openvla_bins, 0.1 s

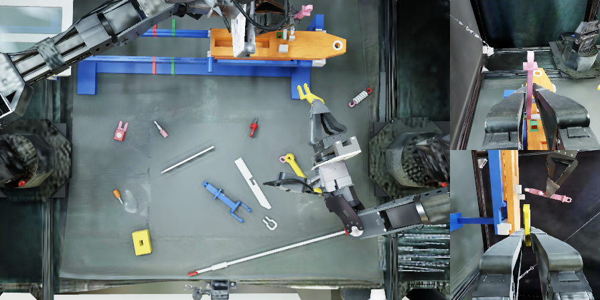R 164 -79 596, -30 -94 18, 1 -19 -98, 5. L 119 -229 570, 96 2 26, -1 100 -4, 5. Camera 839, 0 -2 -100

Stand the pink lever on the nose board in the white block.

128 128 128 128 128 128 0 128 128 128 128 127 128 0
